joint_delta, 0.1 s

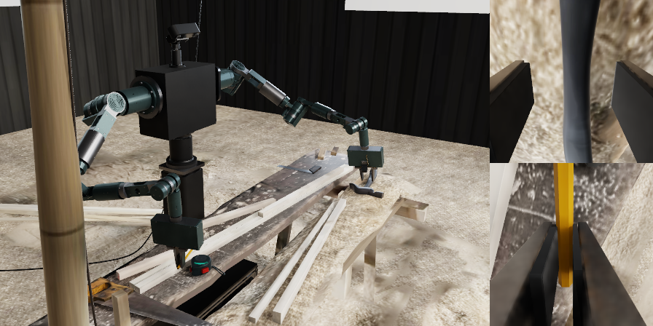R joints -69 36 78 -93 61 104 -95, 446 -525 69, -1 7 -100, 96 27 1, 6. L joints -143 -73 141 -46 -33 83 61, 670 514 60, 8 24 -97, -99 -13 -12, 41. Camera 1331 -1483 870, -52 78 -34, 83 56 0

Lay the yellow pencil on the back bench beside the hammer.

R520519530478539549599494 L501498501506499499502499
